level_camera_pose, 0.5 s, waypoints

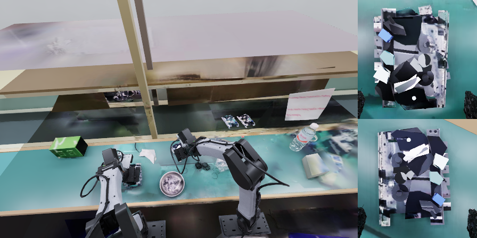R 11 800 492, -24 88 42, 88 1 48, 94. L -275 760 333, 0 94 35, 100 0 2, 93. Camera 854, -2 72 69, 100 3 0
R503700373476588542588501548094 L431690333500594535600500502093

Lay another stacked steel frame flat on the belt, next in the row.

R500707373475587542586500551094 L432697332501594534600499500094
